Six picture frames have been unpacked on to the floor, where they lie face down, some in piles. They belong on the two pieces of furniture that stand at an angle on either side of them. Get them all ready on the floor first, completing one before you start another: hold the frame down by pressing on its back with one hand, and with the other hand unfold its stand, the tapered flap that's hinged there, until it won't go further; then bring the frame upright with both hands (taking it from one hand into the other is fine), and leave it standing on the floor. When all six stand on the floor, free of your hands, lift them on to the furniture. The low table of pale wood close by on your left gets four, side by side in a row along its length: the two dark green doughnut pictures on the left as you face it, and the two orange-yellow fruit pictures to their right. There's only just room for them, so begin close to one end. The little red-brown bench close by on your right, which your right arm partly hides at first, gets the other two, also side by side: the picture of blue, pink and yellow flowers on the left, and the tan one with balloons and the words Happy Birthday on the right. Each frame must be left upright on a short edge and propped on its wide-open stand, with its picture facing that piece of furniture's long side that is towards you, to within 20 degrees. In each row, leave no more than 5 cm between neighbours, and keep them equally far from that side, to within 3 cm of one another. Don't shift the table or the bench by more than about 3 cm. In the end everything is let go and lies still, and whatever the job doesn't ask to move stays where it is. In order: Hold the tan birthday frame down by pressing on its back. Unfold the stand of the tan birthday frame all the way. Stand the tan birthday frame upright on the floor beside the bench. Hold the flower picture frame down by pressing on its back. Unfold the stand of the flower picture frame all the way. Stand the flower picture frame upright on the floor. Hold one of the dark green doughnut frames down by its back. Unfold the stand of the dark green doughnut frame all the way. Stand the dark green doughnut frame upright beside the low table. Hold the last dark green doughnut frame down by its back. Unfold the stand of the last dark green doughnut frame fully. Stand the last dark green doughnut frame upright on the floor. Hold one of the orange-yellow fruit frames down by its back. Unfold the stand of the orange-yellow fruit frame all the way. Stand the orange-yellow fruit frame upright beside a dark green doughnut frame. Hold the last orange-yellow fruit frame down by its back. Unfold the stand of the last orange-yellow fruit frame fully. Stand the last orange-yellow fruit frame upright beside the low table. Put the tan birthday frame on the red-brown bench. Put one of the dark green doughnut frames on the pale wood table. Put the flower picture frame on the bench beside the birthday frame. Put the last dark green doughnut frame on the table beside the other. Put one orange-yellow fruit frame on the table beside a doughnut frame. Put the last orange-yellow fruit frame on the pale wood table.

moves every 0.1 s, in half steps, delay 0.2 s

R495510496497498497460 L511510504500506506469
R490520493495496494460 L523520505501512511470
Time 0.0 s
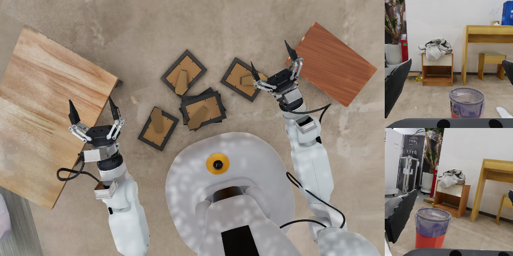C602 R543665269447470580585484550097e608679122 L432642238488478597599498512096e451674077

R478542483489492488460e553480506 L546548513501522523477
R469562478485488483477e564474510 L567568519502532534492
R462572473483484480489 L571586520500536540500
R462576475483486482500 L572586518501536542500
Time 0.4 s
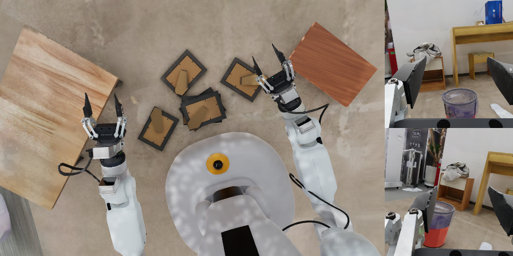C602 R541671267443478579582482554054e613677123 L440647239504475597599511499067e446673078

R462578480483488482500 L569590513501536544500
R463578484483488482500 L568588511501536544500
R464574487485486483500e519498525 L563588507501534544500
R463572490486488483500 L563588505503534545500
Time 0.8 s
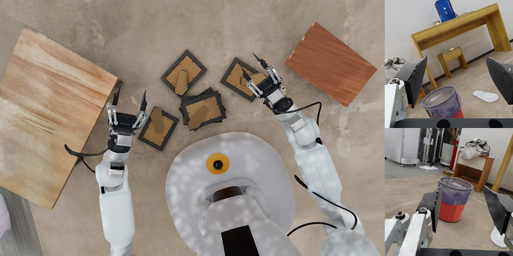C602 R533686263434496575574479564047e619674125 L456664242537480591587542474066e436671085

R465574491486488485500 L558588502505534545500
R463572490486488485500 L552588500505532545500
R466572494486488485500 L547588498505532545500
R464570493488488486500 L547586496505532545500
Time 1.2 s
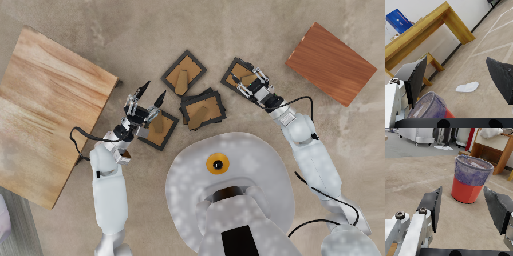C602 R526702260429512569566479572047e621675129 L470681242563495577559568457066e429671096

R468572496488490486500 L540588498506530546500
R468570494486490485500 L539586496508530547500
R470568495486490485500 L534596486505534552500
R470566495488490486500 L536596484505534550500e449450574
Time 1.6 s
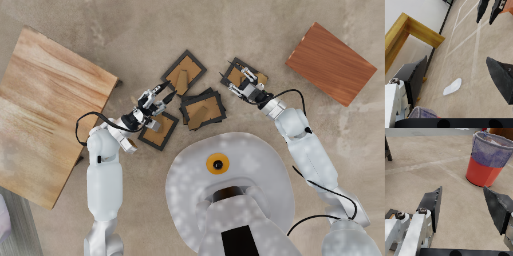C602 R520717258426526562558480579047e620677136 L479698242577515562522585452066e421668109

R472568495488490486500 L528592490508532549500
R472568495488490486500 L520592490508530549500
R474566496489490488500 L517586493508528547500
R474566496489490488500 L514588494510528547500
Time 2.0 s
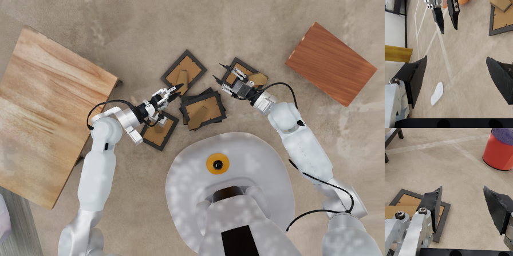C602 R515731257425540553550482585047e618679143 L485718239579542544478587456066e411658122

R477570495488490486500 L509586497510528549500e497486556
R475566494488490486500 L505586497510526549500e493478561
R477566495487490488500 L499584497512528550500
R477566495487490488500 L499586496510528549500
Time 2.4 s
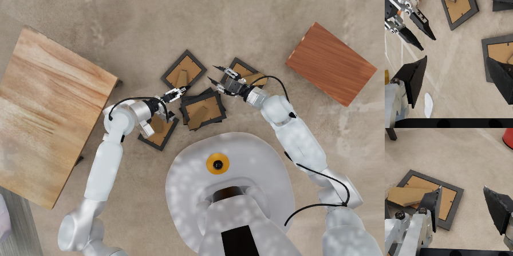C602 R511745255426552544543485589047e615681150 L487737238567567534441575470066e412658132

R480568498488490486500 L496584501510526549500
R478566497487490488500 L492582504512526550500e514490563
R480568498487490488500 L488580505512524550500e516488568
R482570498488492486500 L482582503511526552500
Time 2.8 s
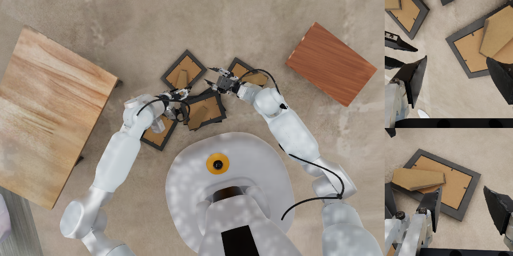C602 R507759253429562533535490593047e610683159 L486755238544585529413549489066e415658142

R482568498490492486500 L482578505510524549500
R480564496489490488500 L484574505510522547500
R486548498492494491500 L486552506508516534500e532504544
R491530503495496494500 L491536501504510522500e521496538
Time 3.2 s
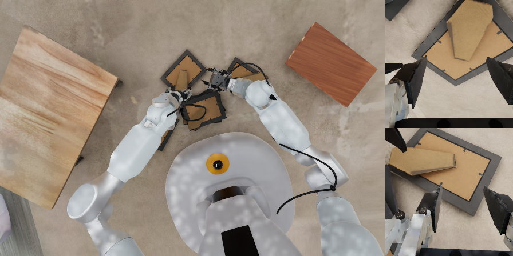C602 R504774252434571523528495596047e603684167 L482771239516594532401514509066e421659153

R496514501 L488516505500504513500
R497504501 L497504503
hold
hold
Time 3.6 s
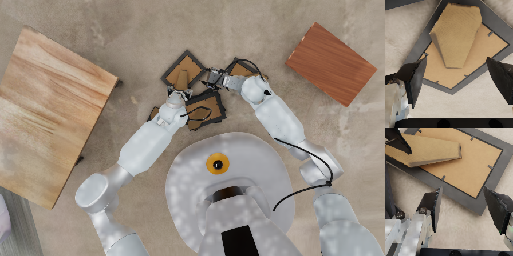C602 R503779252436574519526498597047e599685172 L481777240505594533401500515066e425660159

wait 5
R492508506 L503510509
R486516510 L505520516
R479528519 L510534528
R476540524 L508546536
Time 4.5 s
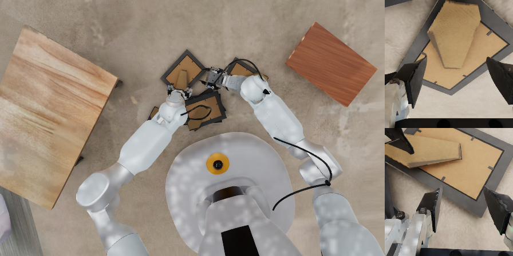C602 R502780252436574519525498597047e598685173 L481778241505594533401500515066e427660160

R483538515 L503544524
R491532508 L496538507e523502520
R501524504e495494522 L495528496e512498514
R504516501e504494520 L498518499
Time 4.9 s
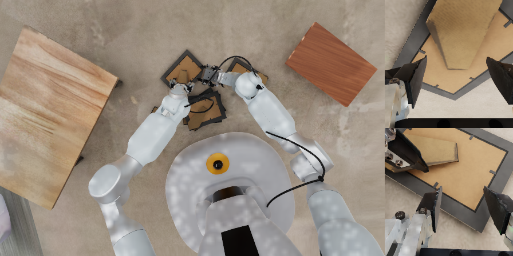C602 R498787255435574519525498597047e591685178 L483786247505594533401500515066e434663165

R509514499 L500510500
R511514497 L500508494
R510514495 L501508490
R513518492 L501508490
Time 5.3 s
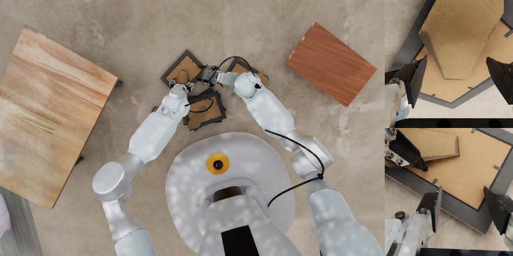C602 R497790255435574519525497597047e590684180 L482789246505594533401500515066e435663167

R515518492 L501508490
R516520490 L501508490
R516520490e511496506 L499508489
R516518490e511496506 L499508489
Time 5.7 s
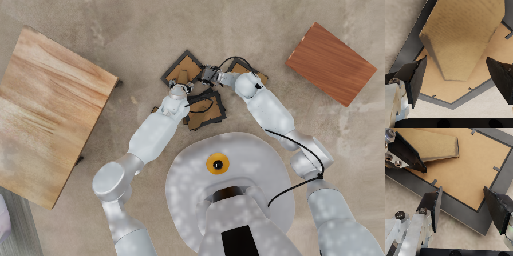C602 R497790256434573519525497597047e590684180 L482789246505594534401500515066e435663166

R518520489 L501508490
R518518491 L499508489
R518518489 L499508489
R518520489 L501508490
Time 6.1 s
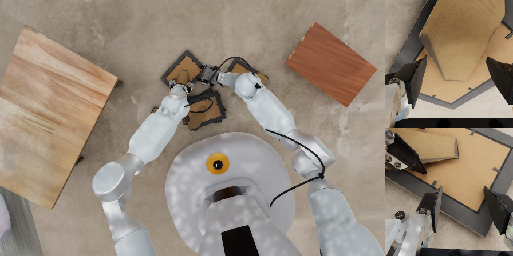C602 R497790256434572519525497597047e591684181 L482789246505594534401500515066e435663166

R518520491 L501508490
R518518489 L499508489
R518518489 L499508489
R518518489 L501508490
R518518489 L501508490
R518520489 L499508489
R518520491 L499508489
R518518491 L501502490
R518518489 L501498490
R518518489 L502496492
R518518489 L505496497
R518520489 L504496499
R518520489
R518518489
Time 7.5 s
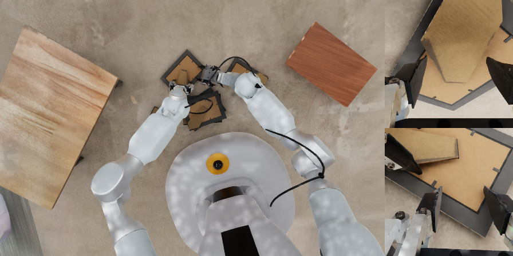C602 R497790256434573519525497597047e591683181 L482789245505594533401500515066e435663166

R518518489
R518520489
R518520491
R518518489
R518518489
R518520489
R518520489
R518518489
R518518489
R518520489
R518520489 L500500500500500500460
R518518489 L500500500500500500460
R518518489 L500500500500500500460
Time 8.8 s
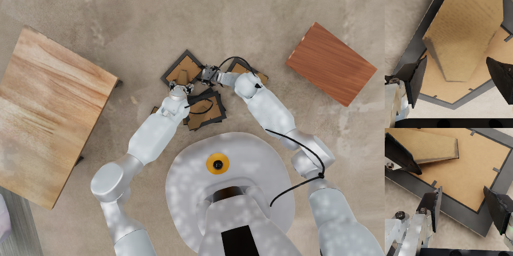C602 R497790256434573519525497597047e591683181 L482789245505594533401500515061e434663166

R518520489 L500500500500500500460
R518520489 L500500500500500500460
R518518489 L500500500500500500460
R518518489 L500498500496500499490
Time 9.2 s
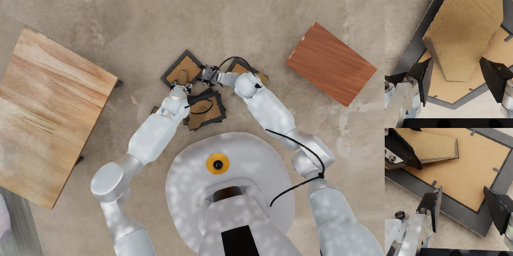C602 R497790256434573519525497597047e591683181 L482789245505594533401500515051e434662166

R518520489 L499496502494500500490
R518520491 L501490504487500502490
R519520491 L502484507480500504490
R519518491 L503482509476500503490
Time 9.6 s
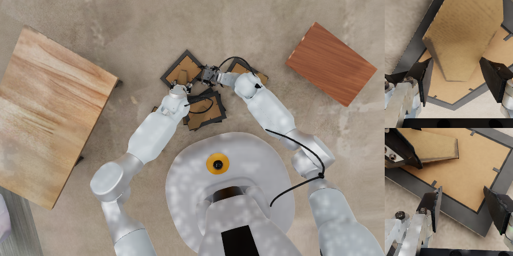C602 R497790255434573519525497597047e591684181 L482788245505595529401500515051e435662168

R519518491 L503482511476500503490e534468559
R519520491 L502482513478500504490e538464560
R519520491 L502482515480500504490
R519518491 L502488513487500502490
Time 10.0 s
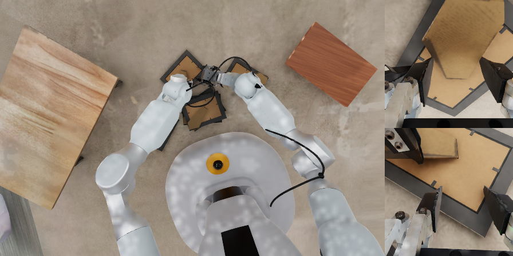C602 R497790255434572519525497597047e591684181 L482785246502599513401500515051e441658176

R519518491 L501492511491500501490
R519520491 L501496509
R519520491 L500498506
R519518491 L501498504
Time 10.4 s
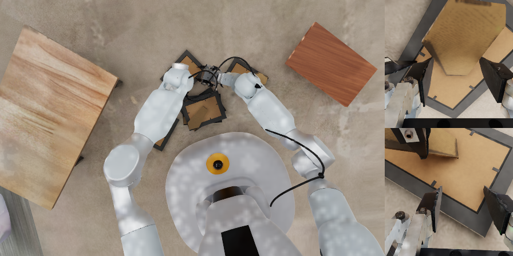C602 R497790255434572519525497597047e591684181 L483783247500600503401500515051e447653184

R519518491 L501498504
R519520491 L501498504
R519520491 L501498504
R519518491 L501498504
R519518491
R519520491
R519520491
R519518491
R520518490
R520520490
R520520490 L502500501501500498520
R520520490 L502500501501500498520
R520520490 L501500498500500500517
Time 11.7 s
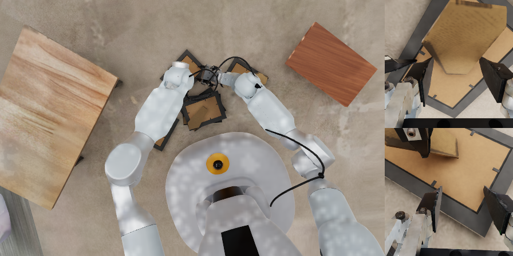C602 R497790256434572519525497597047e591683181 L483783248500600503401500515051e448652185

R520520490 L497504489497500501506
R518518489 L499504489
R520520490 L500504494
R520520490 L499502496
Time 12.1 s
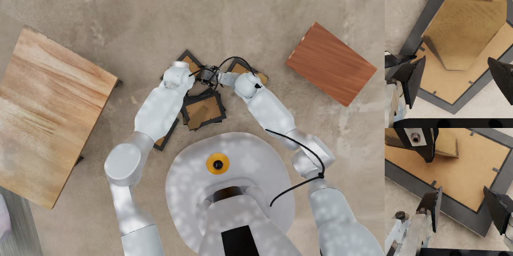C602 R497790256434572519525497597047e591683181 L483782249500600504401500515069e448652185

R518518489
R520520490 L499506502506500500500
R520520490 L500510506511500497500
R518518489 L501522509520500496500
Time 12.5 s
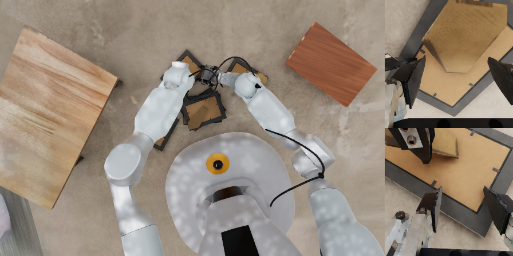C602 R497790256434572519525497597047e591683181 L483783249501600504401500515069e447652185

R518518489 L503528516531500495500e473506481
R520520490 L506526502524502497500e480506485
R520520490 L504518495513504498500
R520520490 L504506501507502498500
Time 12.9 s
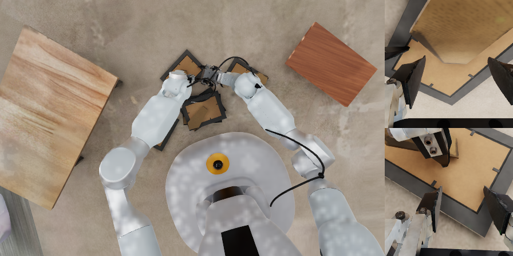C602 R497790256434573519525497597047e591683181 L483787252503598522401500514069e443654181

R520520490
R520518490
R518518489
R520520490
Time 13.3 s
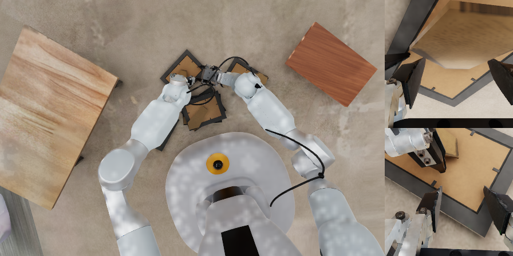C602 R497790256434572519525497597047e591683181 L483788252504597526401501515069e442654180

R520520490
R518520489
R520518490
R520518490
R520520490
R520520490
R520518490
R518518489
R518520489 L500500500500500500460
R520520490 L500500500500500500460
R520518490 L500500500500500500460
R518520489 L500500500500500500460
R518520489 L500500500500500500460
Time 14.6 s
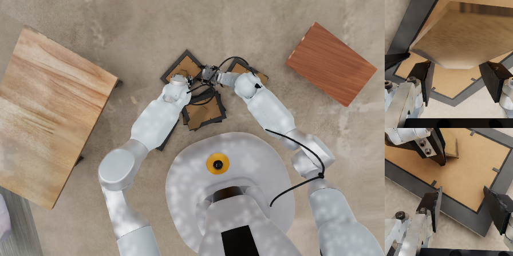C602 R497790256434573519525497597047e591683181 L483788252504597526401500515047e442654180

R520518490 L500500500500500500460
R520518490
R520520490
R520520490 L500500500497500501490
R518518489
R518518489 L501498503489500503490
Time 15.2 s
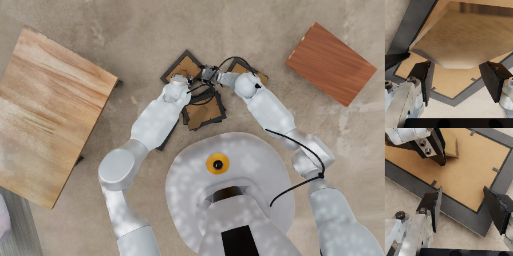C602 R497790256434573519525497597047e591683181 L483788252504597526401500515047e442654180

R520520490 L501496503482500503490
R520520490 L500494506478498504490
R518520489 L500494506476498503490
R524508491 L500494506480498502490
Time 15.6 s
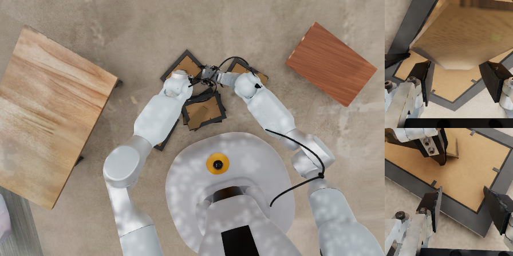C602 R497790256434573519525497597047e591683181 L483788252502599517401500515047e447654183

R528496490e536494499 L500496506485498502490
R537464491e564490491 L498496508491498501490
R536434492 L493498508e515490513
R535414496509494499500 L495476503499502497490
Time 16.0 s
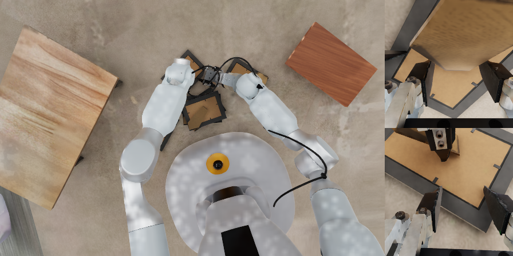C602 R500788255436574519526498597047e596683181 L485787252501600504401501515047e456653188

R539412496517488499500 L501454504501506492490
R550416495527478496500 L508422507500510485490
R555418492534474492500 L520402509500514481490
R555416492538470491500 L526400510498516479490
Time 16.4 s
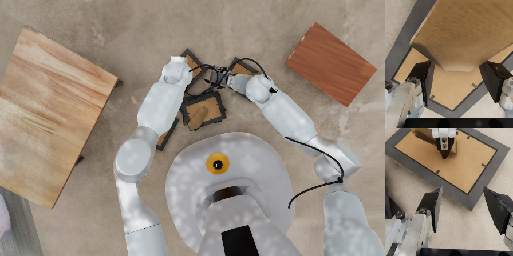C602 R507772254435573521519489598047e611679178 L484781252504600503402504517047e452648190

R552414487538468491500 L522408509498516480490
R553416492541468490500 L516420509498516480490
R550418493543466490500 L515426513498516479490
R544426493543464490500 L513436512498516479490
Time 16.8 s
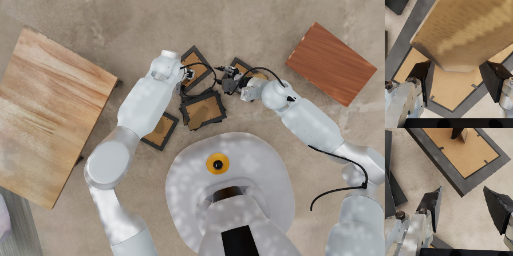C602 R517755254435571527497462592047e628669177 L489763254520598501406519527047e442633193

R539432498543466490500 L512442514498516480490
R531440501541466490500 L514450517498516480490e515466517
R525446502542466488500 L514454521498514479490e524474518
R518450510543466489500 L510462520500514479490
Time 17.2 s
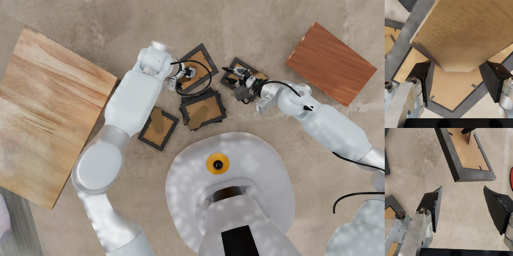C602 R525740254432566532472436572047e641657177 L493750256536593495414535538047e441624196

R508452513543466490500 L506470521500514481490
R505456518540468492500e513478506 L510476520498514480490
R501460517538468493500 L515482519500514481490
R499470516528478496500 L505490516500508487490
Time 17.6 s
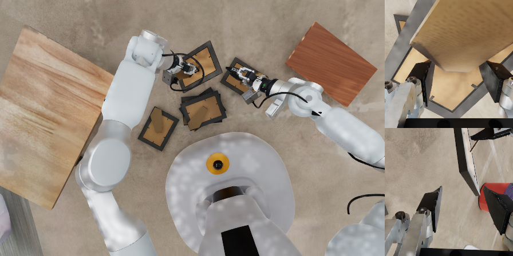C602 R528730256428561534452421539047e647649179 L497743258550586489427549547047e446623198

R502482513518488495500 L500494515500504494490
R501492504507496498500 L501496511
R499494502 L502498507
L501498504
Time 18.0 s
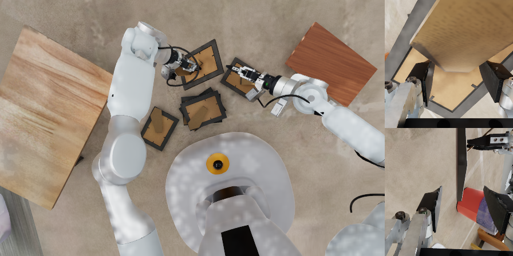C602 R528725259426557534445418518047e648647180 L498741260556581485434555552047e452628199

L501496503
L501496503
L501496503
L501496504
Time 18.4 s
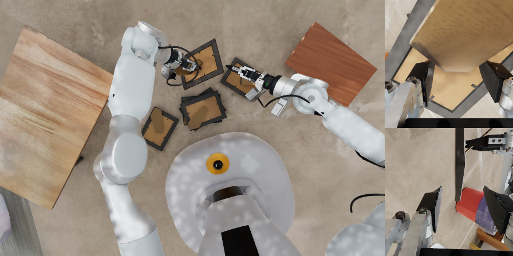C602 R527725259425557534445418517047e648647180 L498741260556581485434555552047e453628199

L501496503
hold
hold
hold
hold
